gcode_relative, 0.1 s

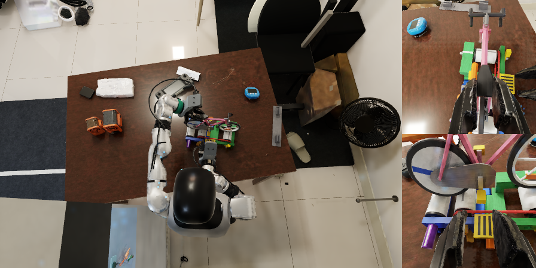R 276 -26 107, 94 0 -35, -8 -98 -20, 28. L 367 -3 198, -8 -81 -58, -99 10 0, 18. Camera 1 -12 1078, 31 2 -95, 1 -100 -1

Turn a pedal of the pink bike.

T1 G91 G1 X-1.6 Y-0.4 Z2.5 A0.2 B-0.6 C0.4 S27.7
T2 G91 G1 X0.0 Y0.0 Z0.0 A0.0 B0.0 C0.0 S0.0
